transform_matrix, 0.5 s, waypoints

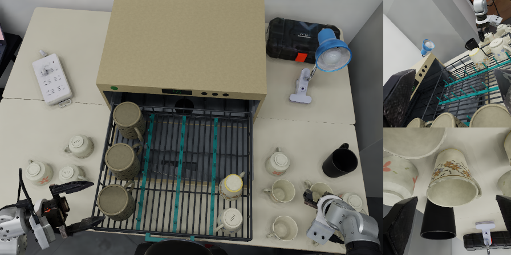R 261 -358 100, 37 -14 -92, 36 93 0, 79. L 180 189 298, 29 -96 3, -71 -23 -66, 77. Camera 78 -20 958, 40 3 -92, 7 -100 0
right matrix: -0.854 0.365 0.371 0.261 0.335 0.931 -0.145 -0.358 -0.399 0.001 -0.917 0.100; gripper: 0.079
left matrix: -0.638 -0.715 0.286 0.180 -0.167 -0.233 -0.958 0.189 0.751 -0.659 0.029 0.298; gripper: 0.077

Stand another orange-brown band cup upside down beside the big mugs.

right matrix: -0.866 0.277 0.417 0.288 0.249 0.961 -0.122 -0.372 -0.435 -0.002 -0.901 0.053; gripper: 0.080
left matrix: -0.640 -0.714 0.285 0.179 -0.167 -0.232 -0.958 0.189 0.750 -0.660 0.030 0.298; gripper: 0.076
